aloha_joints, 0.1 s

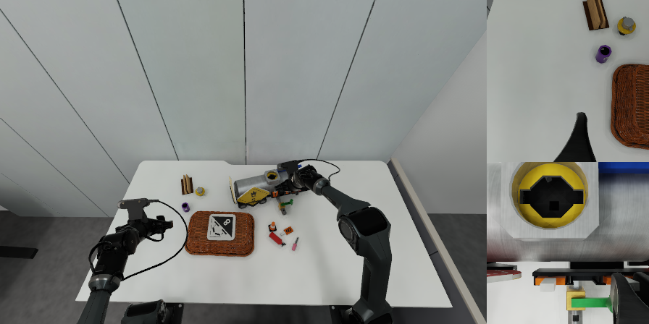R joints 20 119 -88 -11 39 10, 470 -154 133, 39 10 -92, 26 -96 1, 9. L joints 9 54 -36 -4 37 3, 256 343 254, 60 7 -79, 12 -99 0, 60. Camera -60 24 955, 63 2 -77, 1 -100 -2
[0.159, 0.934, -0.632, -0.077, 0.639, 0.059, 0.60, 0.346, 2.075, -1.530, -0.196, 0.686, 0.178, 0.09]

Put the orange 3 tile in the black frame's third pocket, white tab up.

[0.159, 0.934, -0.632, -0.077, 0.639, 0.059, 0.60, 0.346, 2.075, -1.530, -0.196, 0.685, 0.178, 0.00]
